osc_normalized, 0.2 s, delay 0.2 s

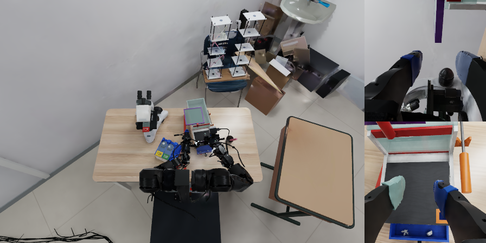R 354 -150 193, 76 22 -61, 20 -97 -10, 31. L 386 -11 174, 100 -4 0, 0 1 -100, 36. Camera -167 -11 1354, 47 2 -88, 1 -100 -2

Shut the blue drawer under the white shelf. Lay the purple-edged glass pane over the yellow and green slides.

[-0.212, -0.011, -0.203, -0.046, -0.053, -0.016, 1.00, 0.000, 0.000, 0.000, 0.000, 0.000, 0.000, 0.27]
